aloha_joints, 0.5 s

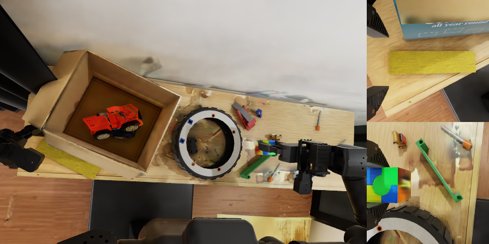R joints -95 -93 90 -118 16 -67 77, 310 -357 146, 17 2 -99, -9 100 0, 55. L joints -43 116 -63 -112 9 -28 -61, 241 455 97, 1 -20 -98, -90 43 -10, 82. Camera 277 230 1019, 9 -27 -96, 8 -96 28
[-0.753, 2.017, -1.106, -1.959, 0.164, -0.486, -1.063, 0.76, -1.657, -1.627, 1.579, -2.056, 0.282, -1.172, 1.346, 0.51]

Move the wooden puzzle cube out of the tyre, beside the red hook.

[-0.753, 2.017, -1.106, -1.959, 0.164, -0.486, -1.063, 0.76, -1.577, -1.613, 1.713, -2.070, 0.701, -1.077, 0.986, 0.13]
